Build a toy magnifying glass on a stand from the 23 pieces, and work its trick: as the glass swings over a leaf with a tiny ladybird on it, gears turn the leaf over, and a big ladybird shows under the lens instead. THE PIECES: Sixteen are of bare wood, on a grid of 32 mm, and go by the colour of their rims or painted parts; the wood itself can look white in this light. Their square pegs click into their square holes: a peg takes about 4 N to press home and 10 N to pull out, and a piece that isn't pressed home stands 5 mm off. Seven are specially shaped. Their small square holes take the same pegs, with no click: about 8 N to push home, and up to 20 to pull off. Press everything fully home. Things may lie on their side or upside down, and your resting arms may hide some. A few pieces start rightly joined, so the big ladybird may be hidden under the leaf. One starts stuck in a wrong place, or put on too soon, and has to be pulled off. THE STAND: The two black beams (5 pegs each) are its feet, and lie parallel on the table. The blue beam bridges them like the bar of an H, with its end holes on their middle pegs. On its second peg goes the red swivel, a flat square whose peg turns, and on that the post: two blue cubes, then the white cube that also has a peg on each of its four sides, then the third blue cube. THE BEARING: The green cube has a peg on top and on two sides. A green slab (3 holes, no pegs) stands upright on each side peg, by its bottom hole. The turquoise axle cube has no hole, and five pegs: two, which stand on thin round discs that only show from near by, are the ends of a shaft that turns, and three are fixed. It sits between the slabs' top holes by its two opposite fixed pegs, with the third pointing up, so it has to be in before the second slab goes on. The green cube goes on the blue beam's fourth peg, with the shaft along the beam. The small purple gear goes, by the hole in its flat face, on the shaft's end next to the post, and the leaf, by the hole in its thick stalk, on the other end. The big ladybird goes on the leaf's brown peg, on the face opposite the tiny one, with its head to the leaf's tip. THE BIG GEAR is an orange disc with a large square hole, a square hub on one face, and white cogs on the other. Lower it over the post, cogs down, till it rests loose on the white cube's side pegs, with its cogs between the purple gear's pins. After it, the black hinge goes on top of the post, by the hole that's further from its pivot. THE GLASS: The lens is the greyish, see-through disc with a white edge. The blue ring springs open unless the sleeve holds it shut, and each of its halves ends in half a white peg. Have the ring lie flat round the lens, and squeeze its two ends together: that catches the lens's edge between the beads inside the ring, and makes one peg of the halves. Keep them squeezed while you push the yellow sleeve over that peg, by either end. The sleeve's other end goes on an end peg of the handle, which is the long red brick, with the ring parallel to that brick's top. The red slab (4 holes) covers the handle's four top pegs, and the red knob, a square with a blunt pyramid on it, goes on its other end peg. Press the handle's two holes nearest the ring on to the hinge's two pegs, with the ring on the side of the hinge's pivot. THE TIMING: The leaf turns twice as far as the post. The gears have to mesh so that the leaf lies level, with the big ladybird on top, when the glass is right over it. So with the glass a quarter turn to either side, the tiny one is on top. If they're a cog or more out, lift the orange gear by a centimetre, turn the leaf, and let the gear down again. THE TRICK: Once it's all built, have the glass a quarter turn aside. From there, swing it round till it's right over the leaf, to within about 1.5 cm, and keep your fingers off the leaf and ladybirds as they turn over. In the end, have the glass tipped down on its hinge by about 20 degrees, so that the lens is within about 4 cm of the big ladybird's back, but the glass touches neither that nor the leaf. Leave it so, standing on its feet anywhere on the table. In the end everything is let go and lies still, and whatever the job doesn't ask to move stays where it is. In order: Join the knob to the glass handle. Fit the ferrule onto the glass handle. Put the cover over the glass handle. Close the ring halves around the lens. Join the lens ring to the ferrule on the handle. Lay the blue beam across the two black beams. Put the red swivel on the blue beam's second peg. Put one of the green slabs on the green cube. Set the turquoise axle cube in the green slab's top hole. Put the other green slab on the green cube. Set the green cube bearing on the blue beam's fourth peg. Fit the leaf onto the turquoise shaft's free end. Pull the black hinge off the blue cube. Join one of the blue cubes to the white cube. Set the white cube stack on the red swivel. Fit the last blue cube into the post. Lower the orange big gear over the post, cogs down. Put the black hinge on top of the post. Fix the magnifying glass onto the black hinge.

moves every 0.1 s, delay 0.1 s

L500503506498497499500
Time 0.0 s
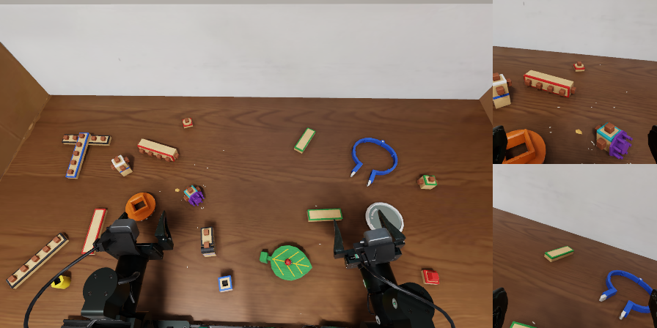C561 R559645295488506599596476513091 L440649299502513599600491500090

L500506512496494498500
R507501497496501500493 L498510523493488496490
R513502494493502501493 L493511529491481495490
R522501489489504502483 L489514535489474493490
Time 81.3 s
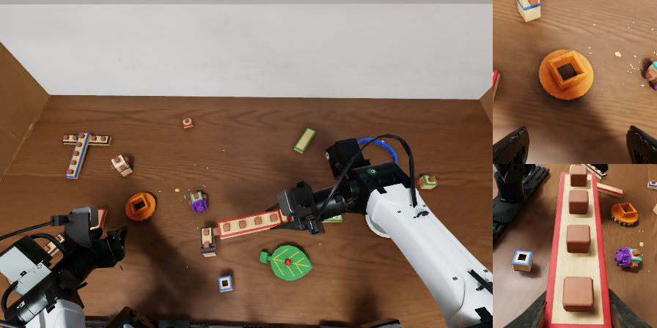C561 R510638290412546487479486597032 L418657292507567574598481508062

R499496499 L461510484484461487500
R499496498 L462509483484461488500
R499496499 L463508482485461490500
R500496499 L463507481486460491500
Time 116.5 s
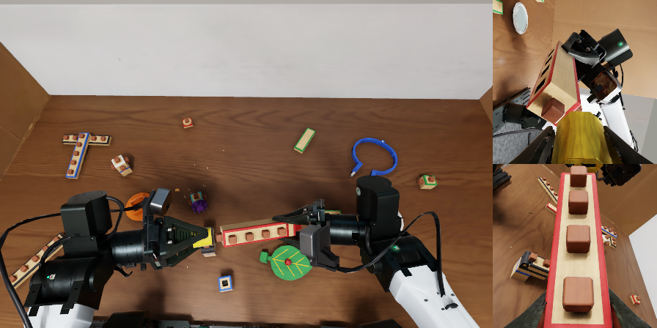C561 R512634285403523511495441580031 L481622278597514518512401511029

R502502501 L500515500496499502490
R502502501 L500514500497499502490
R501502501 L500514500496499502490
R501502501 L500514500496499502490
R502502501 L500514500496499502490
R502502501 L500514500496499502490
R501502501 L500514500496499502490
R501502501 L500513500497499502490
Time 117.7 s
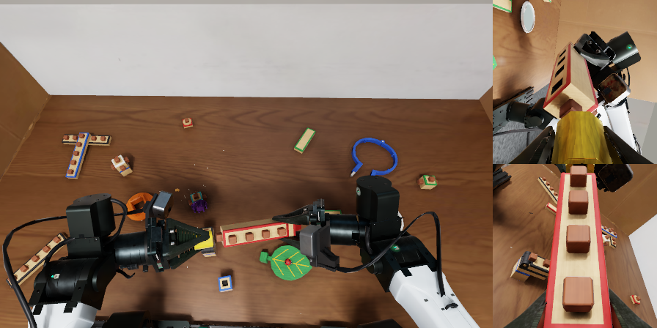C561 R512634285403523511495441580031 L481625278597516519514402514029

R502502501
R502502501
R501502501
R501502501
R502502501
R502502501
R502502501
R501502502
R501502501
R501502501
R502502501
R502502501
R501502501
R501502501
R501502501
R501502501
R501502501
R502502501
R501502501
R501502501
R501502501
R501502501
R501502501
R501502501
R501502501
R501502501
R501502501
R501502501
R501502501
R501502501
hold
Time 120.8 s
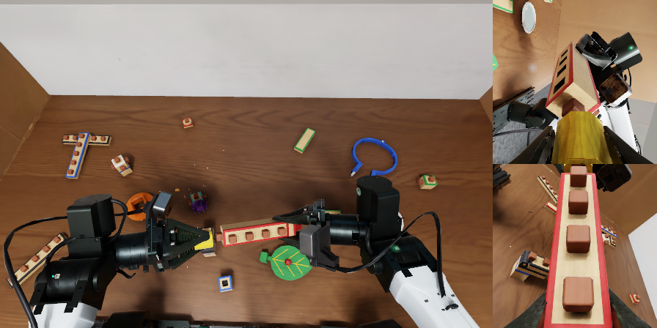C561 R512634286403523512495441580031 L481626278597516519514402514029

L501501501
L501502502502501500490
L502502503500500500490
L503502504
L502502503496499500490
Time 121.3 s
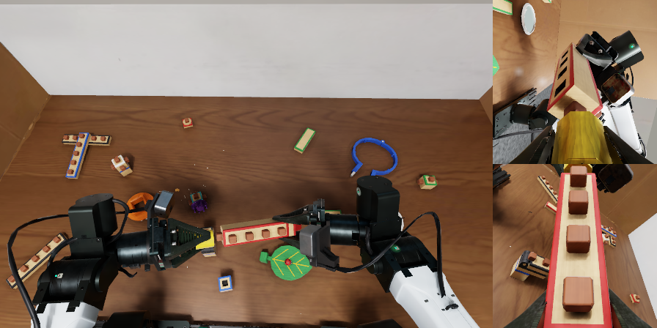C561 R512634286403523512495441580031 L482626279597516518514402511029

L501502501495499500490
L501501502496499500490
L502501502497499499490
L502501502
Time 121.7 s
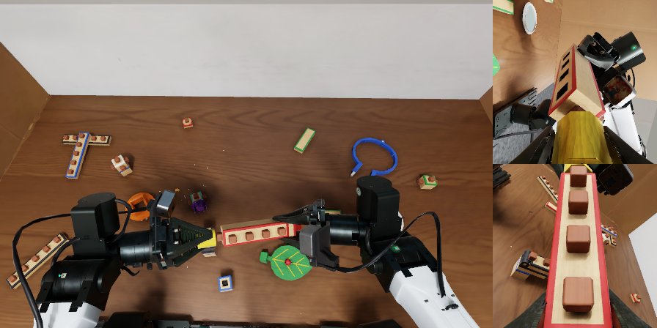C561 R512634286404524512495441581031 L483627279597517518515402512029

L502501501496499499490
L502499501496499500490
L501499501497499500490
hold
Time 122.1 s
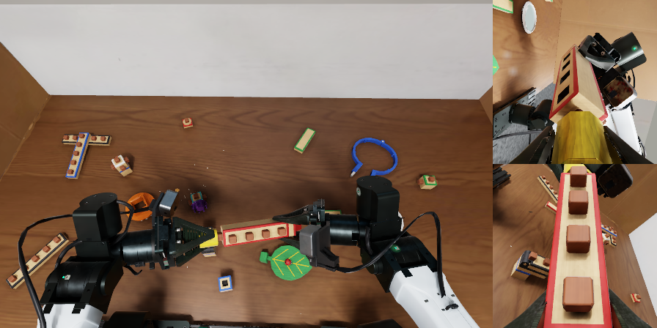C561 R512634286404524512495441581031 L484627279597517518514402514029

L499498501
L500498501
L500498501
L500498501
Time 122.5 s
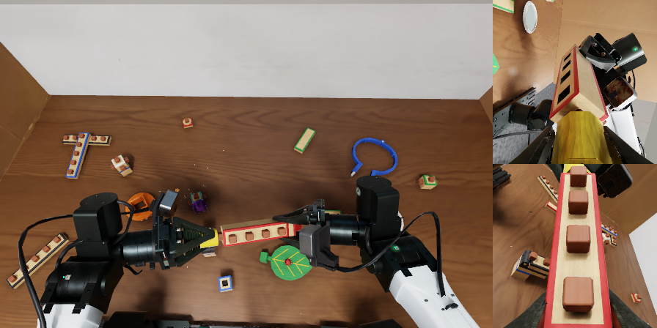C561 R512634286404524512495441581031 L484628279597517518514402514029

L499498501
L499498501
L500498501
L499498501
L499499501
L499498501
L501498500
L503497498500500500490
R496495493501496503490 L506499498499501500490
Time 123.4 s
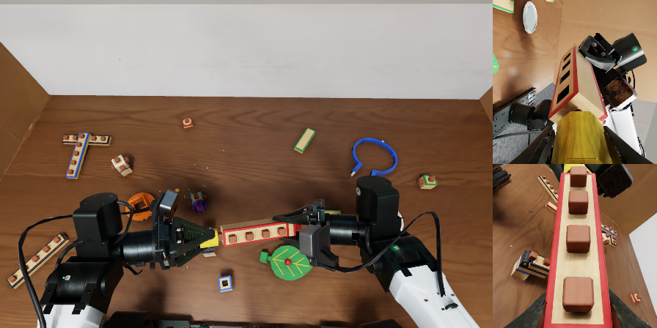C561 R512634286404524512495441581031 L484628279597517518515402514029

R492489487502492505490 L510501498497502499490
R489485481502489507490 L510502496496503499490
R484480473502484509490 L510504493493504498490
R481477466502480511490 L511505490493506498490
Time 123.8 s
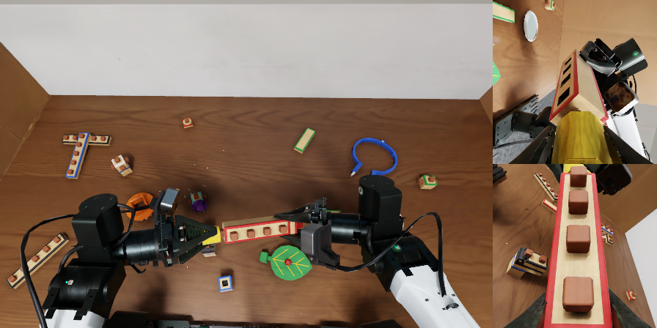C561 R513633287404523514497439579031 L484627281596518522516402511029

R480474459501477512490 L512507488492507498490
R482476460499478511490 L510507489493507498490
R484476462498479511490 L508507491494506499490
R488481469498484508490 L506504491494505498490
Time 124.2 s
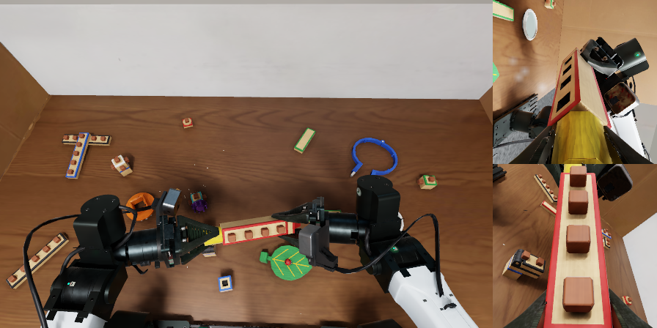C561 R512633287403522513496437577032 L485627280596518521516402511029

R491486476497488506490 L505503492495505498490
R493489480497490505490 L504502492495504498490
R493489483498491505490 L503500493497504498490
R495491487498493504490 L502498494498504498490
